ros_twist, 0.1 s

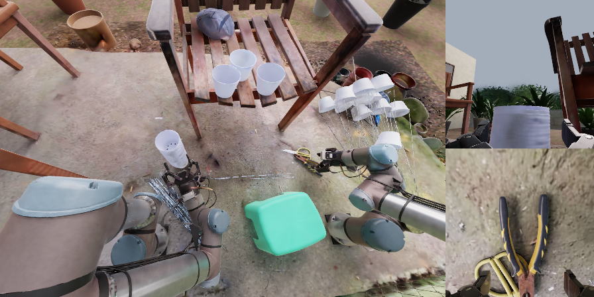R 351 -407 65, 22 24 -95, -76 65 -1, 88. L 336 326 263, 88 35 31, 38 -93 -2, 88. Camera 136 154 844, 38 -4 -93, -5 -100 3

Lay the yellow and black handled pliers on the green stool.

right_twist: {linear: {x: 0.006, y: 0.002, z: 0.002}, angular: {x: 0.00, y: 0.00, z: 0.00}}
right_gripper: {position: 0.087}
left_twist: {linear: {x: 0.000, y: 0.000, z: 0.000}, angular: {x: 0.00, y: 0.00, z: 0.00}}
left_gripper: {position: 0.088}
